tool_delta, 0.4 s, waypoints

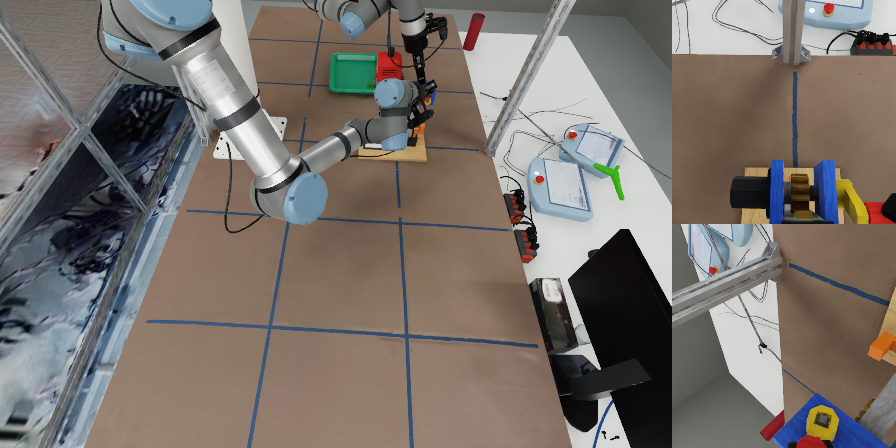R 315 718 1025, 55 50 67, -70 71 5, 19. L 306 695 1095, 34 94 -2, -6 0 -100, 35. Camera 1005, 1 82 57, 100 -1 0

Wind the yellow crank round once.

R496511496500500500481 L500500500500500500466
